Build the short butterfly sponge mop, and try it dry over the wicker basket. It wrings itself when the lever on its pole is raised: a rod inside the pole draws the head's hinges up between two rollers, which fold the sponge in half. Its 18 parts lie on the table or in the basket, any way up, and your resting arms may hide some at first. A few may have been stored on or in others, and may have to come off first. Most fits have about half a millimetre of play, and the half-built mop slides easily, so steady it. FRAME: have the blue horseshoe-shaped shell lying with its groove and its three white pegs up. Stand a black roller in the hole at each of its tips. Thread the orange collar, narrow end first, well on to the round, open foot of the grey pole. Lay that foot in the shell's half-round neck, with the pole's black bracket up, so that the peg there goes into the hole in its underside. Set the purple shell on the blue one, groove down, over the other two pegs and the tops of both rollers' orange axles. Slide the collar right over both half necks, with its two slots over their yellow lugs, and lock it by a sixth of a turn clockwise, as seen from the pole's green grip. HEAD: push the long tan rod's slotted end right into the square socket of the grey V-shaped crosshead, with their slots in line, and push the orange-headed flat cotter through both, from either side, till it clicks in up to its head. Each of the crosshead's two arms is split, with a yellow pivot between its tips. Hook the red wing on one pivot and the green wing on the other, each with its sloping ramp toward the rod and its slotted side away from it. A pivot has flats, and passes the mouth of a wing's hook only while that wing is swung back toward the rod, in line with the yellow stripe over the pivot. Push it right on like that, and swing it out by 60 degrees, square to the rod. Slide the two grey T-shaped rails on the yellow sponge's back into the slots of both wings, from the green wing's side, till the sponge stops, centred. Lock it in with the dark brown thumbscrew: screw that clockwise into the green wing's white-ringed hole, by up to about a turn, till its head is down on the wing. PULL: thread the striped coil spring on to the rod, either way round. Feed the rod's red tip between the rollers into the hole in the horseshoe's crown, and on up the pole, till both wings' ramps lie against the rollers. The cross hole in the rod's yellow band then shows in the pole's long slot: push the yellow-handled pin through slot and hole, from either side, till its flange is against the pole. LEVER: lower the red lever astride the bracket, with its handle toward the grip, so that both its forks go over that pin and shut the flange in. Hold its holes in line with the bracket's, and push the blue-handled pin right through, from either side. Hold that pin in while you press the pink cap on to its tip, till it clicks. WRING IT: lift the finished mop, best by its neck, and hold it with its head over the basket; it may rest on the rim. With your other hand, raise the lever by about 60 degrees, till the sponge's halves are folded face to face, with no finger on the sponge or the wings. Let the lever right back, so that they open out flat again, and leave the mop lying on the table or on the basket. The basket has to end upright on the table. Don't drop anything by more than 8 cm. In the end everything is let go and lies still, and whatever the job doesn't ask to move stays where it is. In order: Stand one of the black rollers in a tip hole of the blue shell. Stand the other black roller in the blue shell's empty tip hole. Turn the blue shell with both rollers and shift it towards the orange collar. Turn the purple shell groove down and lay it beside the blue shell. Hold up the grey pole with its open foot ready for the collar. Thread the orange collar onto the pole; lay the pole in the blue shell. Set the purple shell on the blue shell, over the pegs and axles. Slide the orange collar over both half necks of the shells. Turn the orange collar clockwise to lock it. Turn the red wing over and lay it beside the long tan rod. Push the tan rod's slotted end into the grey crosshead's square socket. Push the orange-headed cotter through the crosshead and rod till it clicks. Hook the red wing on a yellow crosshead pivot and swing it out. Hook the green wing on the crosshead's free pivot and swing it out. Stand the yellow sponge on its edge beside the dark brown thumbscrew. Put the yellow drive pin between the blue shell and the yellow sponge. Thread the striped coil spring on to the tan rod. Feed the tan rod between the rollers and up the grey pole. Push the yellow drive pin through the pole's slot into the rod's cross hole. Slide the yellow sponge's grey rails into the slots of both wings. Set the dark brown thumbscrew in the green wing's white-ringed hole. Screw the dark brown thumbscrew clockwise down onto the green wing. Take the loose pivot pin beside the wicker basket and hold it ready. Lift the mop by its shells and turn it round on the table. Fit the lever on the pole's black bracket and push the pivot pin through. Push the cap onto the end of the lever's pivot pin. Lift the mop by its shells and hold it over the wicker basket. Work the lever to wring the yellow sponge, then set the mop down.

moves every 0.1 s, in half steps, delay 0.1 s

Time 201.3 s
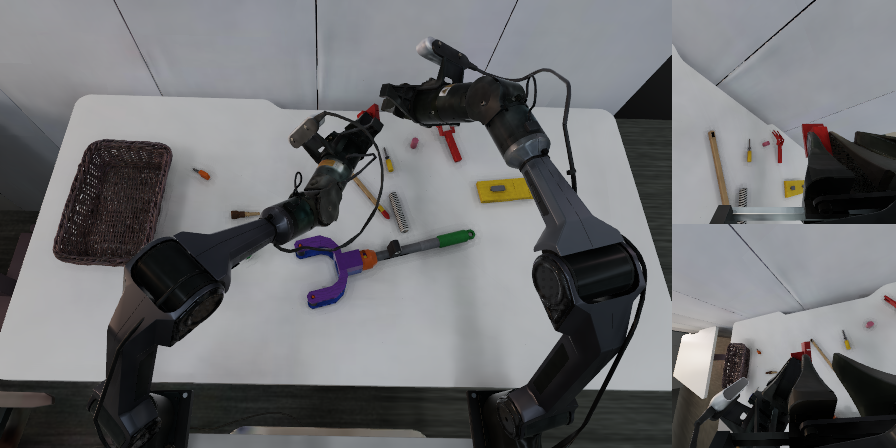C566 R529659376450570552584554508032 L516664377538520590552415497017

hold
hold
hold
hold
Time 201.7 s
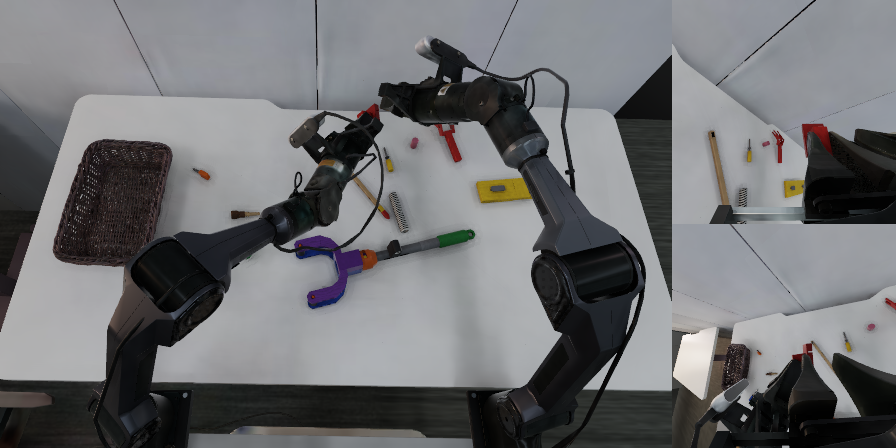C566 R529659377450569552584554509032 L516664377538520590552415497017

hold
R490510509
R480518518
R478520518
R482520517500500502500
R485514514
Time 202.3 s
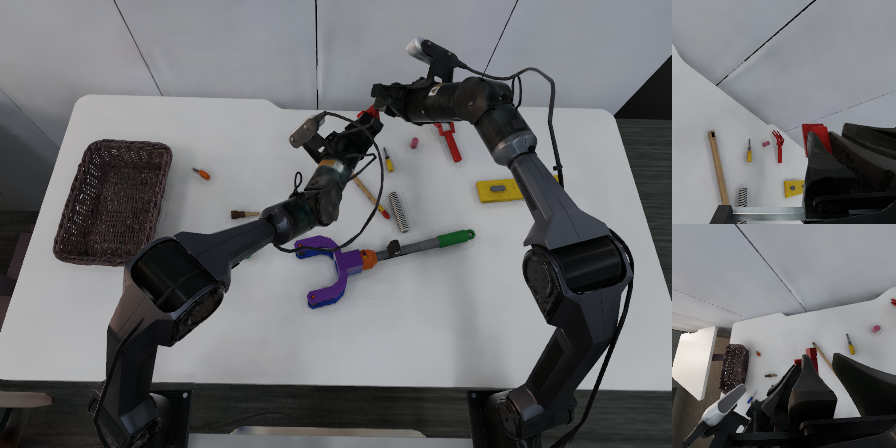C566 R526662379450569552584553510032 L516664377538520590552415497017

R489510513
R490506509
R492506508
R492506508
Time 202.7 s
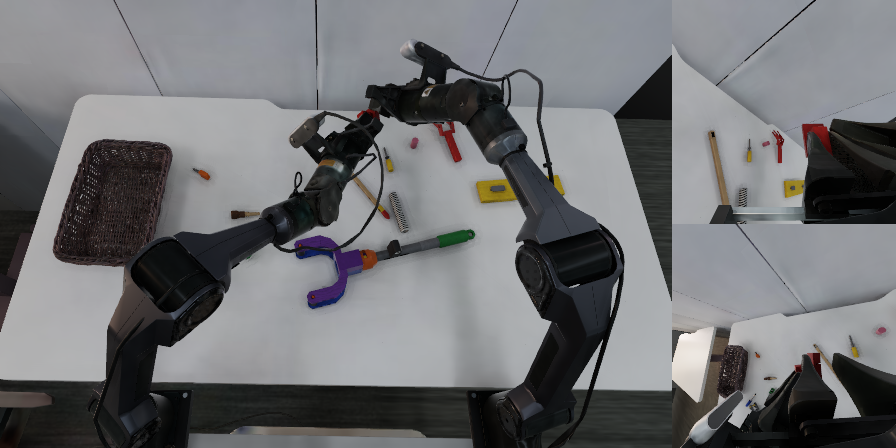C566 R524664381450569552584553510032 L516664377538520590552415497017

R490508509
R490508509
R493504506
hold
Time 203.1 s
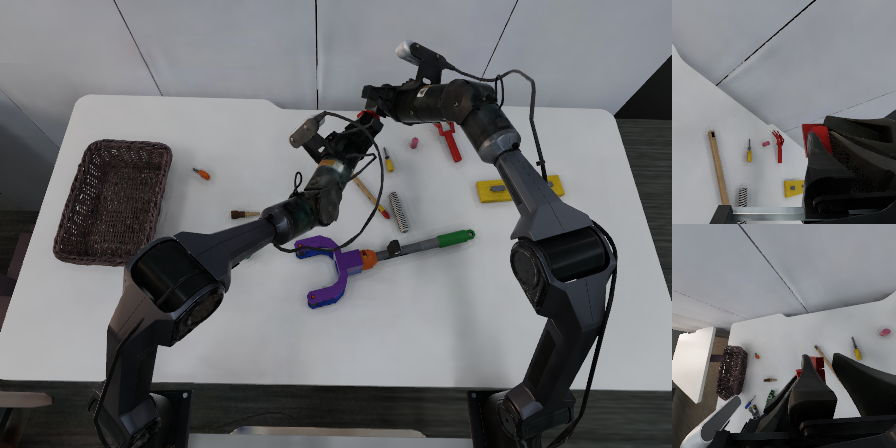C566 R523666383450569552584553510032 L516664377538520590552415497018

hold
hold
hold
R500498500500500500468
R500498500500500500468
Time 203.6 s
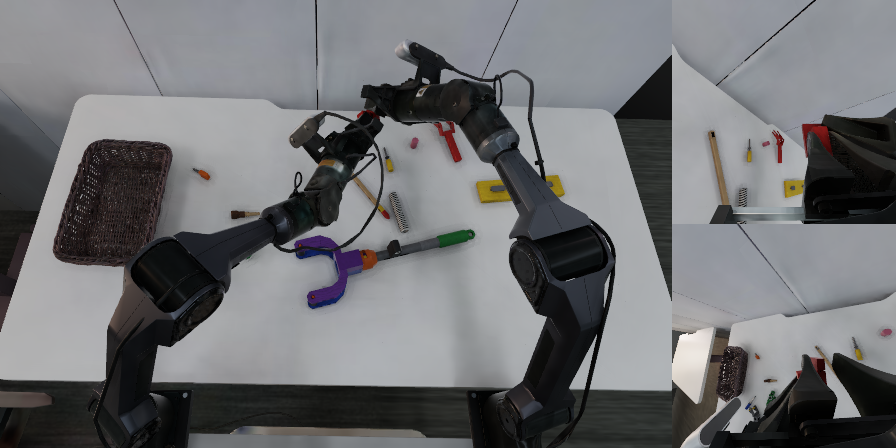C566 R523666383450569553584553510025 L516664377538520590552415497018

R500500500500500500483
R500500500500500500491
R500500500500500500491
R500500500500500500491
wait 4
L500500500500500500517
L500500500500500500517
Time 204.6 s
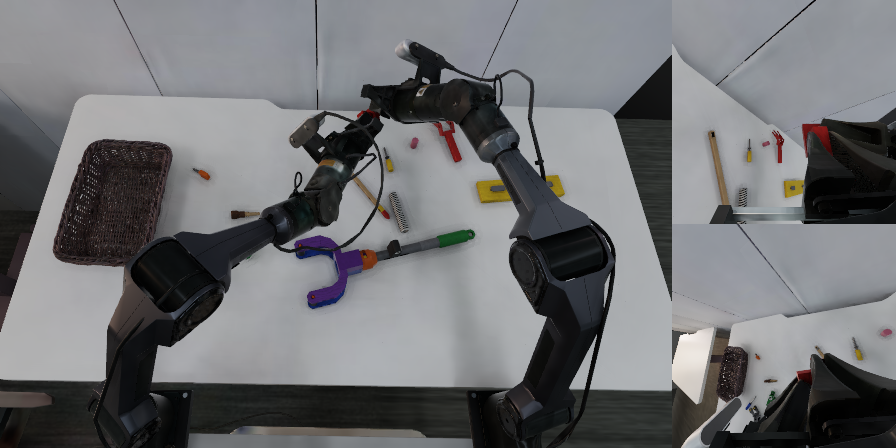C566 R523666383450569553584553510009 L516664377538520590552415497019

L500500500500500500512
hold
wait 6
L494498483
L488496470
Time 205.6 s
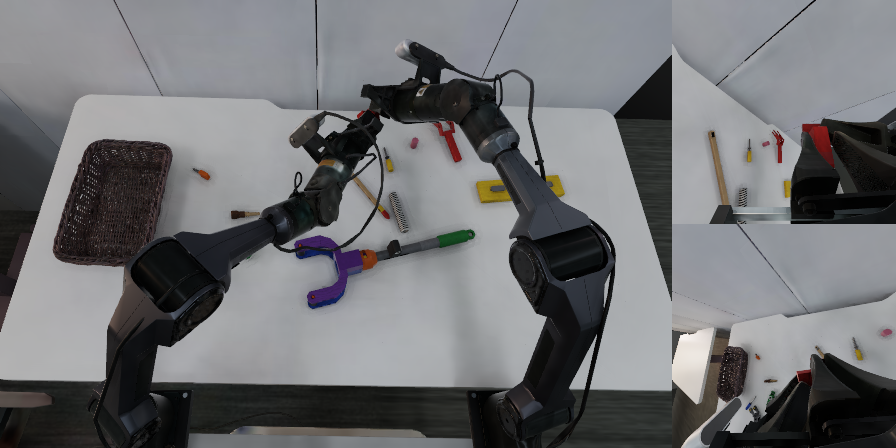C566 R523666383450569553584554510009 L516664377538520590552415497033

L484494463
L487496474
L488496478
L489496480
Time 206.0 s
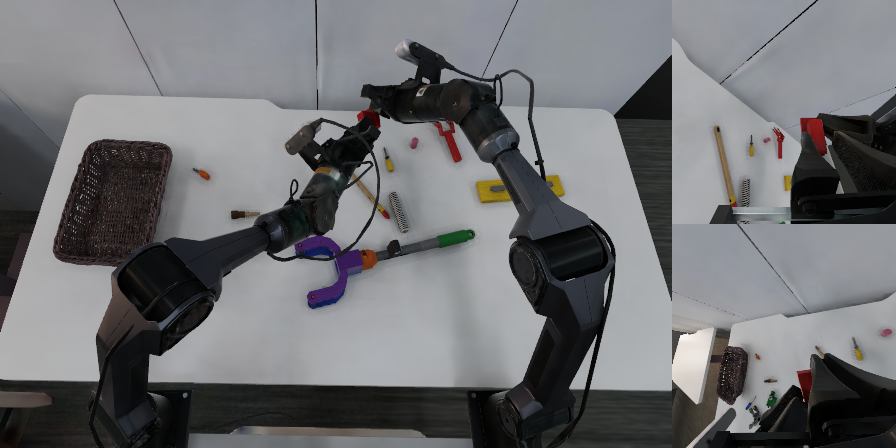C566 R523666383450569553584554510009 L515663372538520590552415497033

L488496478
L491496480
L491496480
L491496482
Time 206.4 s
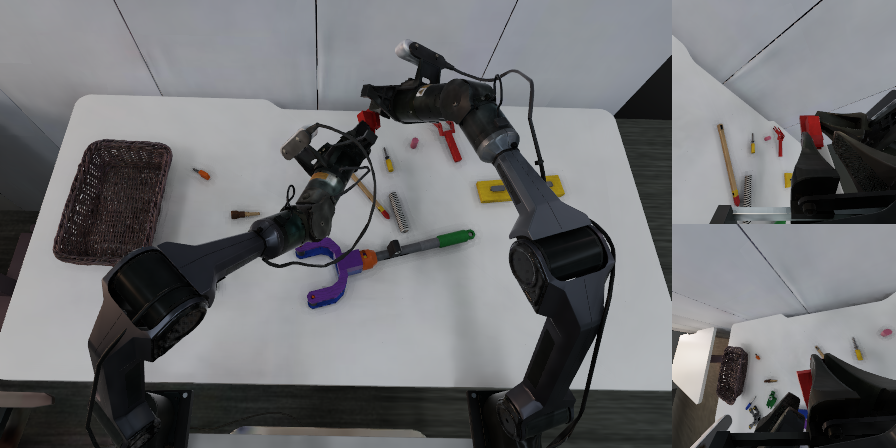C566 R523666383450569553584553510009 L513663369538520590552415497033

L489496482
L493498487
L494500493
L497500497
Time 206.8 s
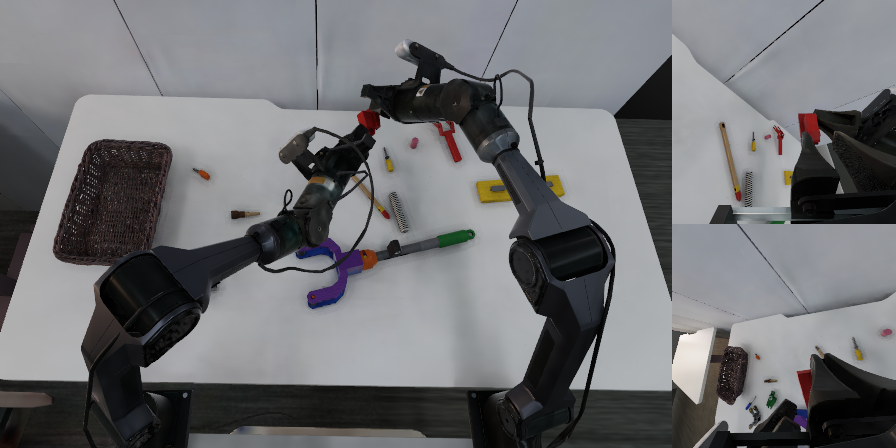C566 R523666383450569553584553510009 L513662367538520590552415497033

L497500497
L495500497
L497500497
L497500497
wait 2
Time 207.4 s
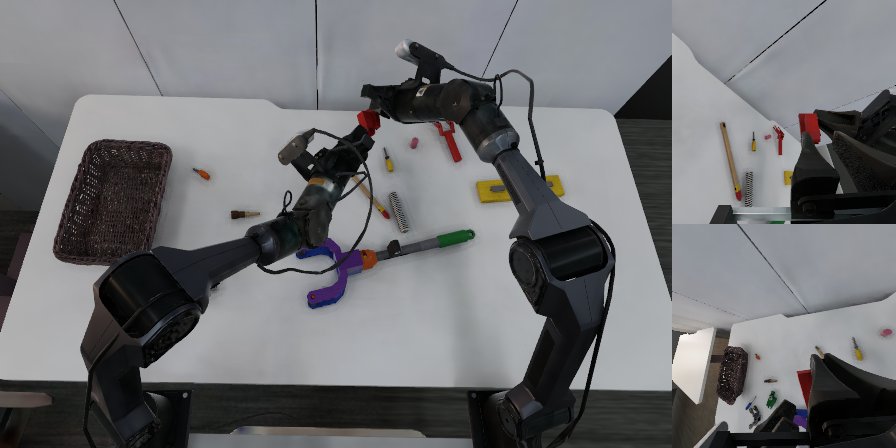C566 R523666383450569553584553510009 L512662367538520591552415497033

L462514481494510524500
L425530464487520547500
L399542452483528564500
L388548450481530569500
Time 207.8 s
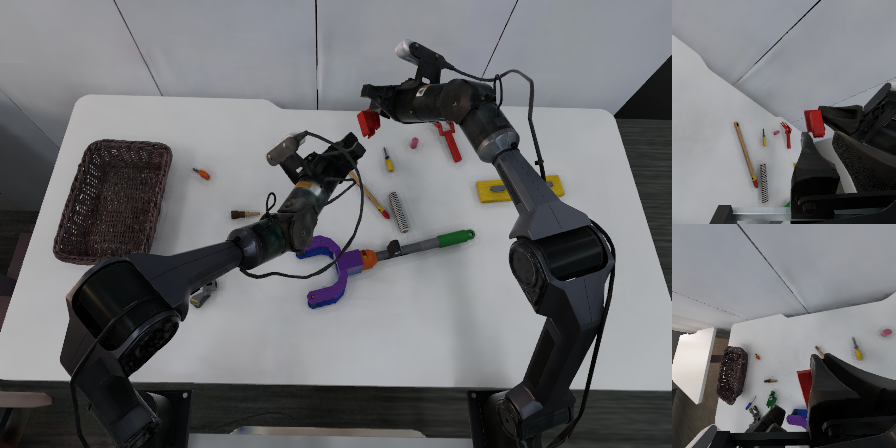C566 R523666383450569553584553510009 L505664362540528587563422496033

L389552446481532569500
L388554442480532567500
L388554440480532565500
L388552440479532563500
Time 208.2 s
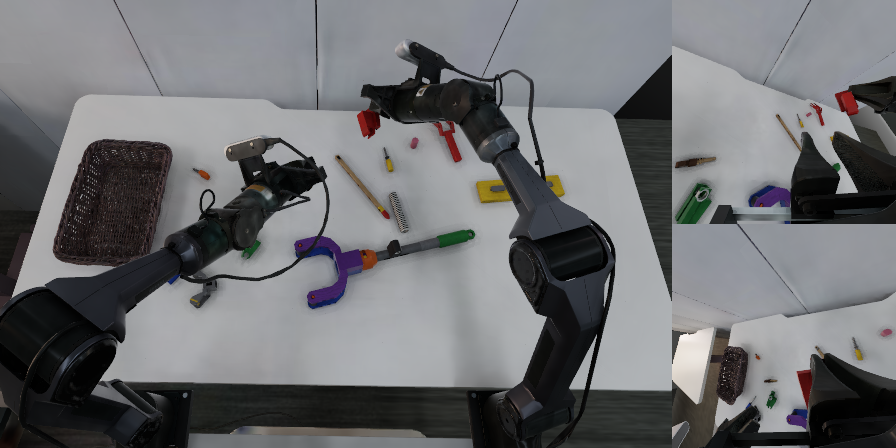C566 R523666383450569553584553510009 L487670353540551576585449490033

L386552441477534562500
L385552439476534558500
L385552437471534555500
L387550436468534552500
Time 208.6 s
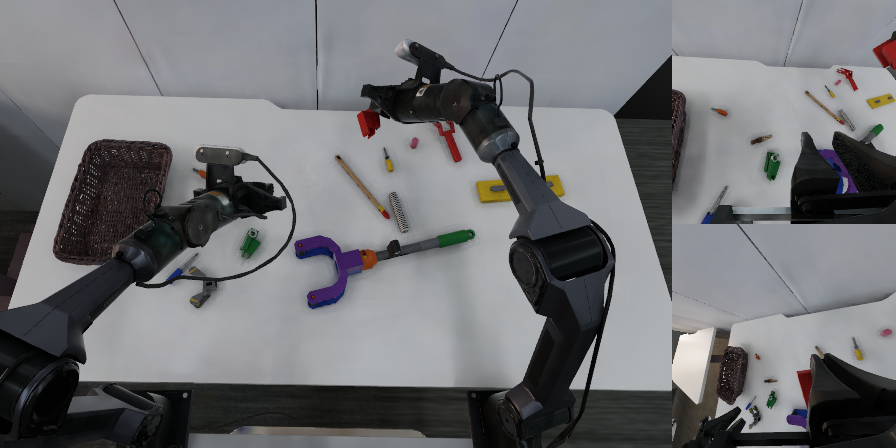C566 R523666383450569553584553510009 L468678344532571563595477478033

L384550435465536548500
L384548433461536547500
L422532454471526532500
L462514475486514516500
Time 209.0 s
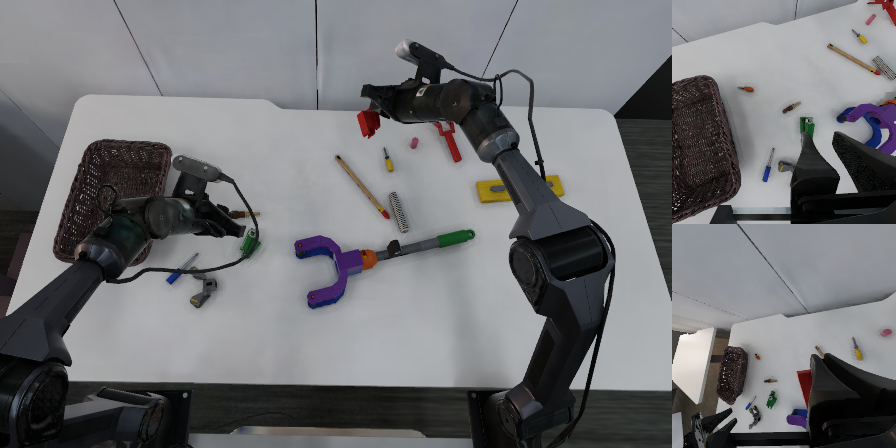C566 R523666383450569553584553510009 L449685334520588543593497463033

L488502493495506505500
hold
hold
hold
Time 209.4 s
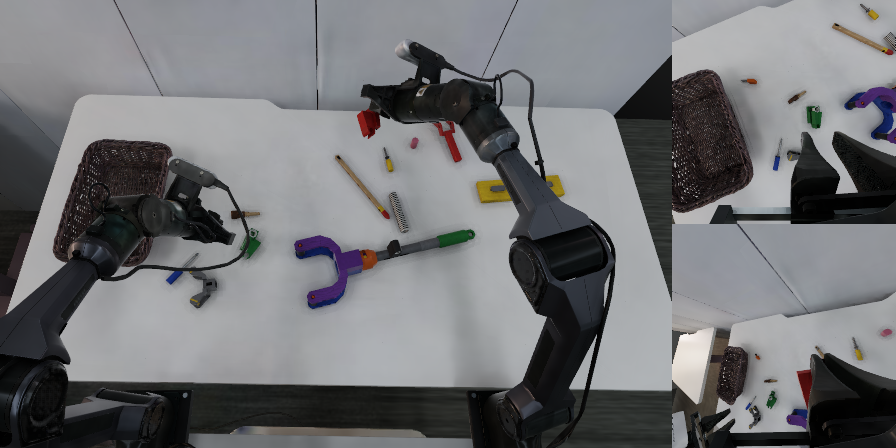C566 R523666383450569553584553510009 L446686332518590539591500459033

hold
R471532493506484482492
R441564488512466466492
R419590484517452452492
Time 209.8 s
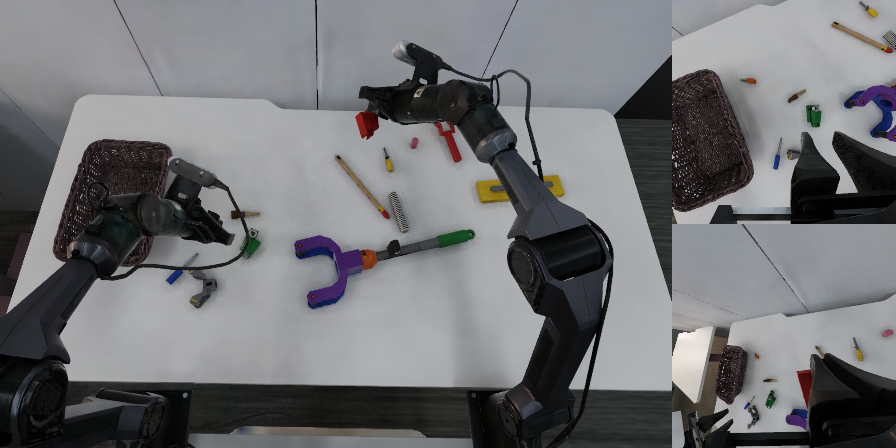C566 R520668383451570552585550514009 L446686331518590539591500459033

R413600481518448448492
R415598483522448449492
R418592486524448450492
R418590488527448452492
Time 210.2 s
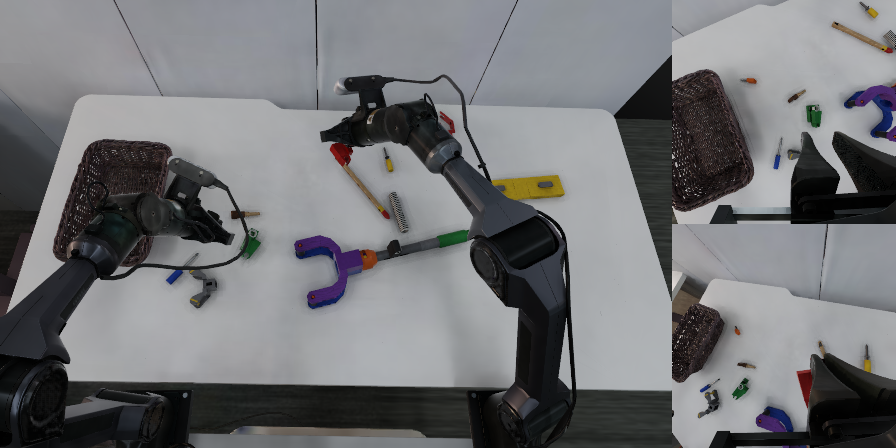C566 R506685379457579544587524543009 L446686332518590539591500459033

R416590488527446454492
R416588488528446456492
R416588487530446455492
R416588487533446459492
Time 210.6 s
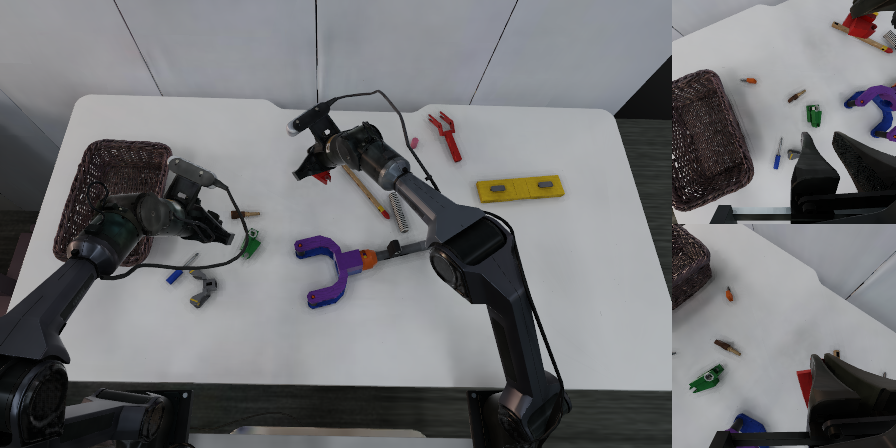C566 R492701377464583543572495569009 L446686332518590539591500459033

R416588487533446460492
R445556494522464474492
R475524500513482486492
R495496505507494496492
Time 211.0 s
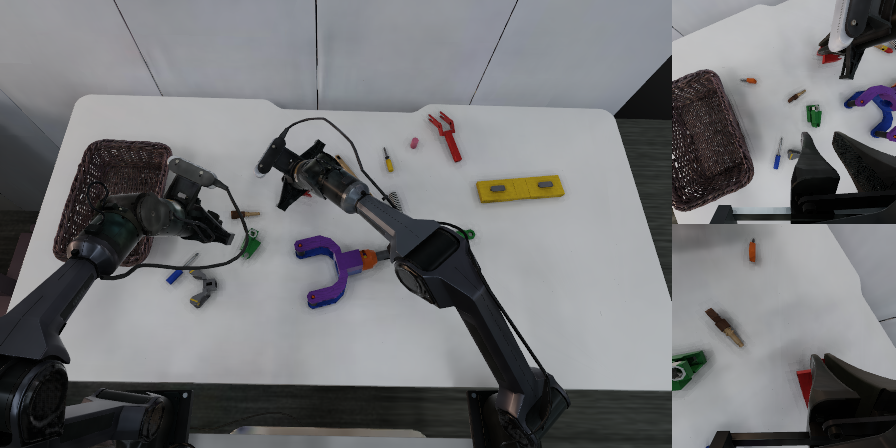C566 R480715375469584545548473583009 L446686332518590539591500459033

R502486510
R504488509
R504488509
R504488507
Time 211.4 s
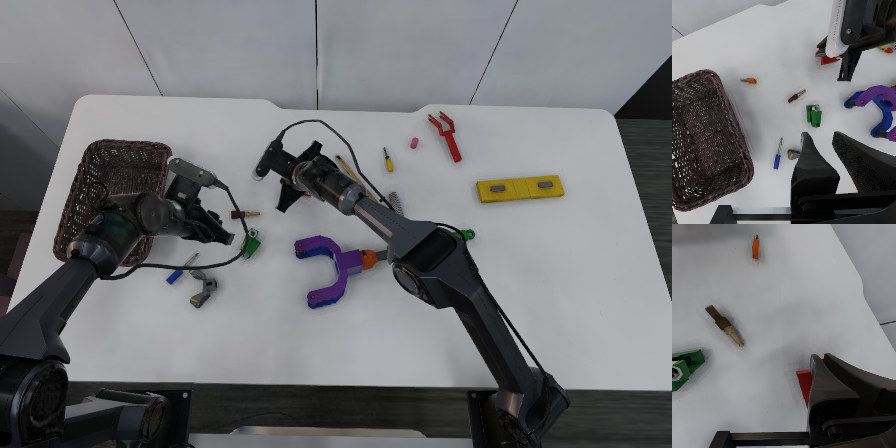C566 R479715375469583546547471584009 L446686332518590539591500459033

R503490505
R501492504
R500496500
R500498500
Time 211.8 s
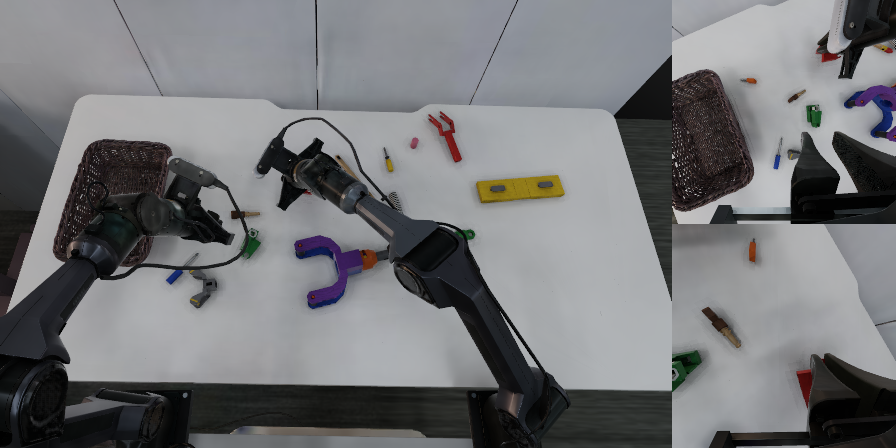C566 R480714376469583547547471583009 L446686332518590539591500459033

hold
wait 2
R500510498
R500518498
R500522498
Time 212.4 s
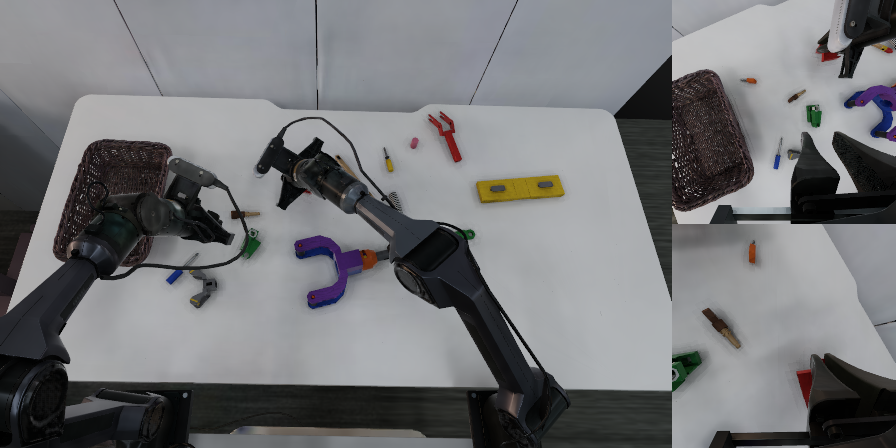C566 R480713376468582547547470583009 L446686332518590539591500459033

R501528498
R503530495
R503536495
R505538495
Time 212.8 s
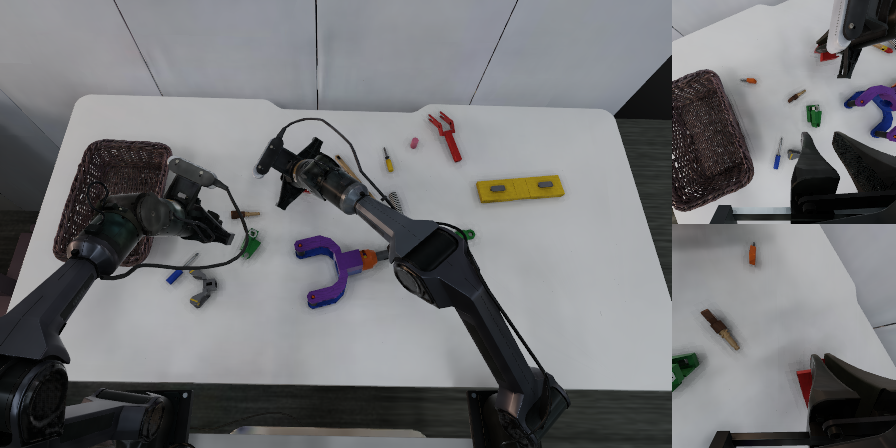C566 R479714377468581548546469583009 L446686332518590539591500459033

R505536495
R505532495
R503526495
R503522495
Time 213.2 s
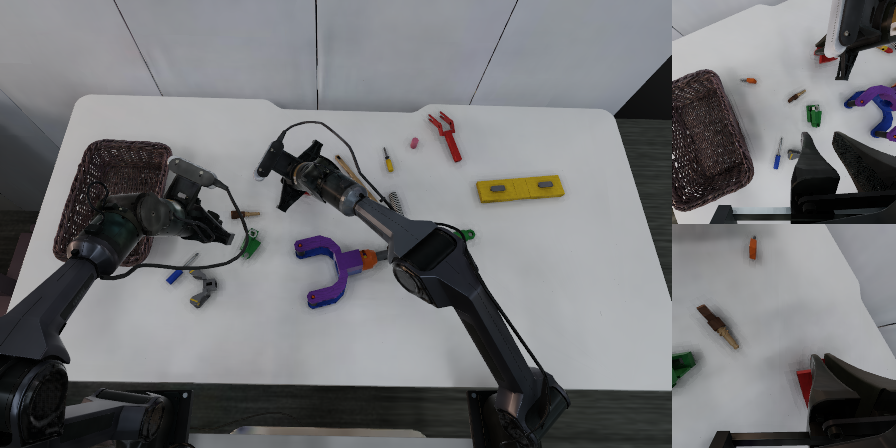C566 R479716376468582548546469583009 L446686332518590539591500459033

R503522495
R503520495
R503520495
R503518497
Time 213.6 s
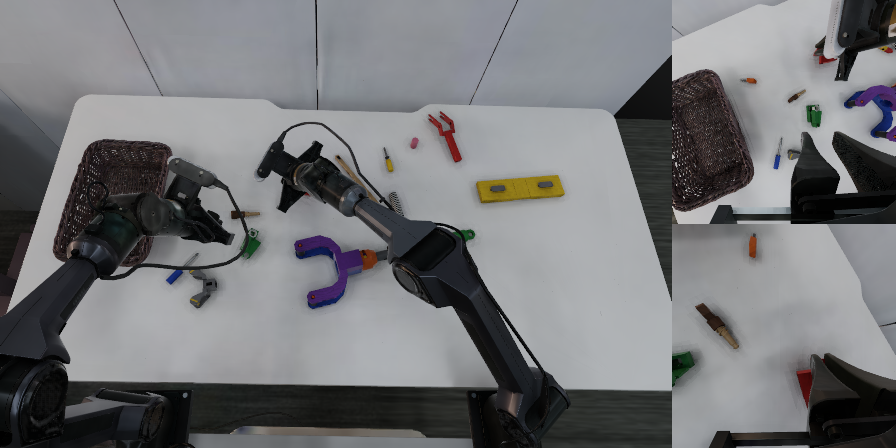C566 R479717376468582548546470583009 L446686332518590539591500459033

R503512497
R501506498
hold
hold
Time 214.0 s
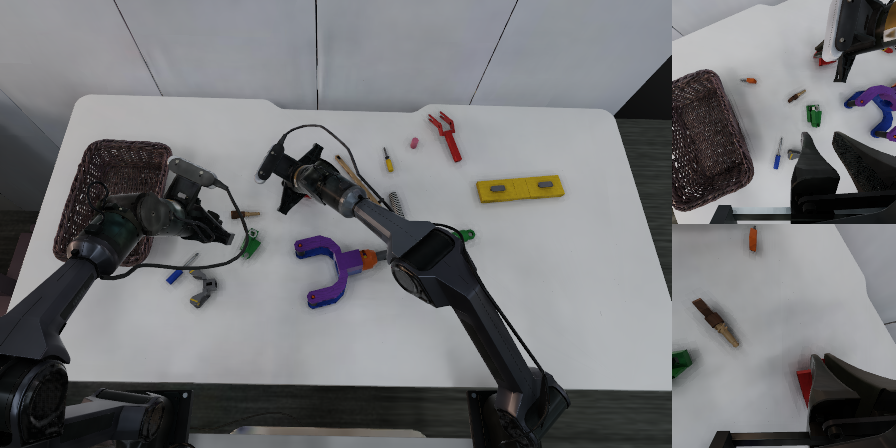C566 R480719376468582547547470583009 L446686332518590539591499459033

R500500500500500500523
R500500500500500500523
R500500500500500500516
hold
hold
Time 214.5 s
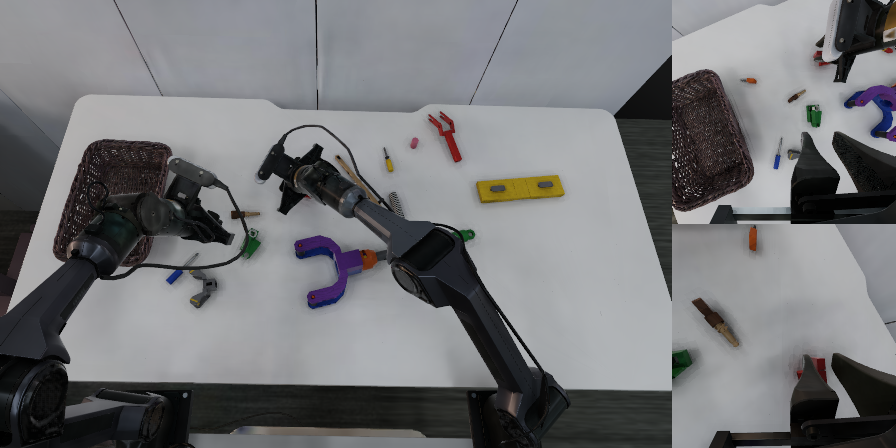C566 R480719376469582547547470583030 L446686332518590539591499459033

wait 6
R509480487
R516460475
R551454472498508509500
R579454478499516521500
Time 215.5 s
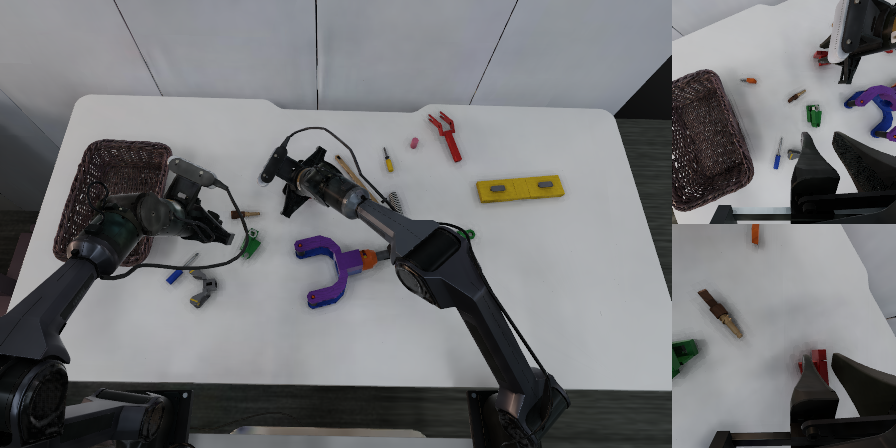C566 R483717372469584546547472584030 L446686332518590539591499459033

R606472485501528529500
R627490496502538531500
R631498497503532534500
R629498494506522538500
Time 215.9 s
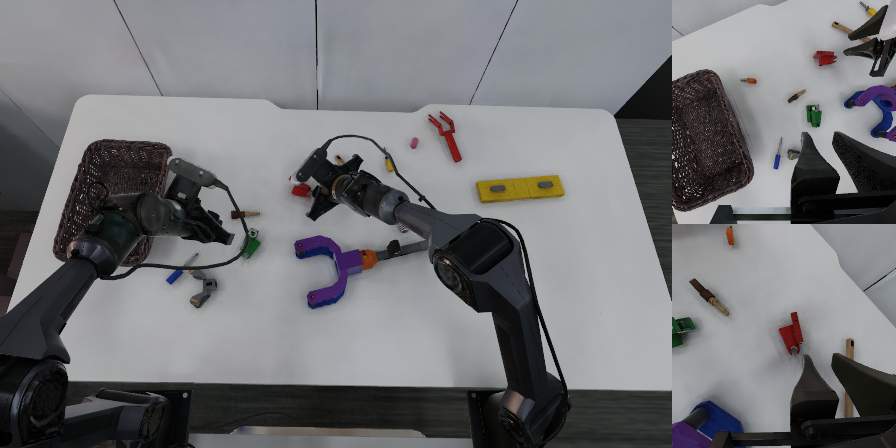C566 R501715369466579550563479575030 L446686332518590539591499459033

R629494494500524541505
R629494494491532546505
R582490497490526534500
R535488499496512517500
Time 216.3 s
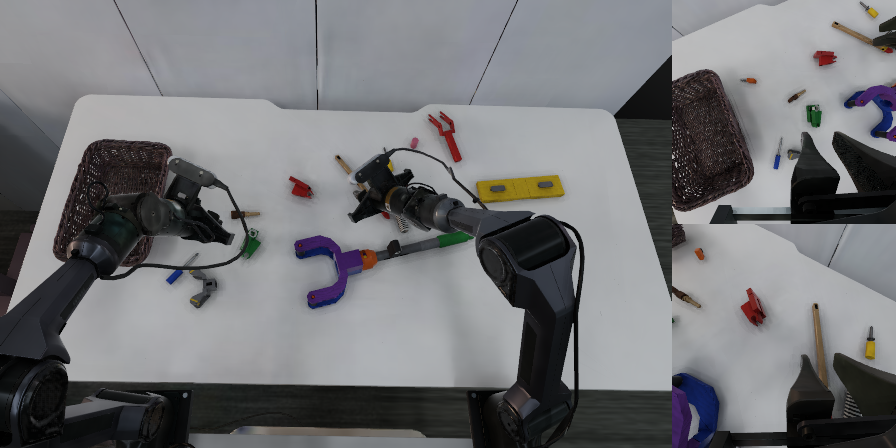C566 R523717367459573555578497563035 L446686332518590539591499459033

R500488498501502506500
R491488498
R493490498
R493492498
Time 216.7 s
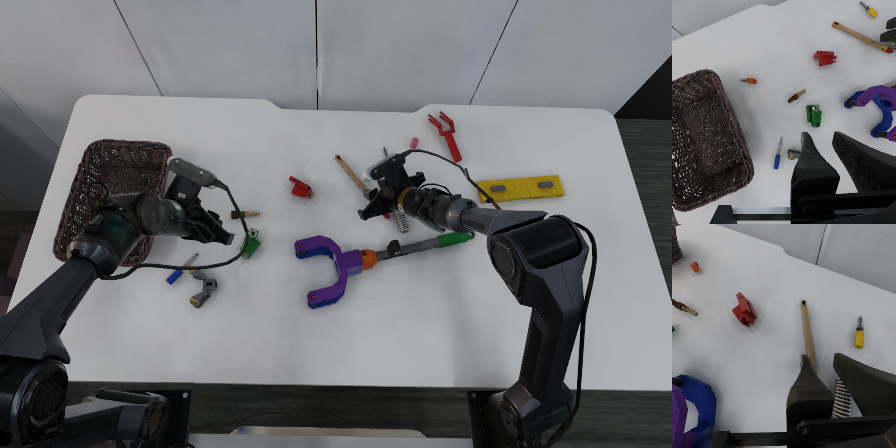C566 R526716367458571556580501560035 L446686332518590539591499459033

R496494499
R498496499
hold
hold
